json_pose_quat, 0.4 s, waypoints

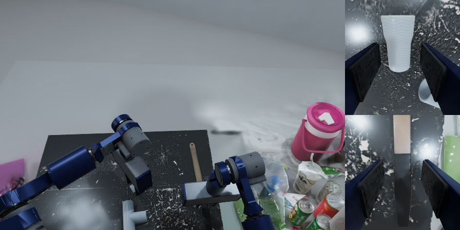R 436 -84 27, 23 4 -97, 17 -99 0, 41. L 482 137 25, 0 0 -100, -77 -64 0, 44. Camera 38 -15 882, 66 4 -75, 6 -100 -1
{"right": {"position": [0.436, -0.084, 0.027], "rotation": [0.012, -0.989, -0.084, -0.119], "gripper": 0.041}, "left": {"position": [0.482, 0.137, 0.025], "rotation": [0.000, -0.905, 0.426, 0.002], "gripper": 0.044}}

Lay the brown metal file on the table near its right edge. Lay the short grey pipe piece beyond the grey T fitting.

{"right": {"position": [0.418, -0.087, 0.097], "rotation": [0.013, -0.989, -0.089, -0.119], "gripper": 0.064}, "left": {"position": [0.481, 0.139, 0.097], "rotation": [-0.002, -0.904, 0.427, 0.001], "gripper": 0.065}}
